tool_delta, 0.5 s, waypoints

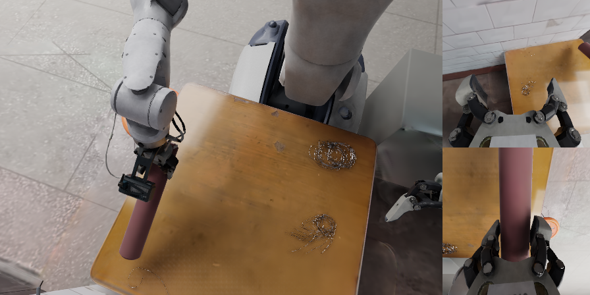R -157 672 222, -8 97 -22, -94 1 35, 60. L 320 457 31, -39 58 -72, -88 0 48, 126. Camera 816, 0 92 39, 100 0 0

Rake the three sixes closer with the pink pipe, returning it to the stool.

R527475500499497500459
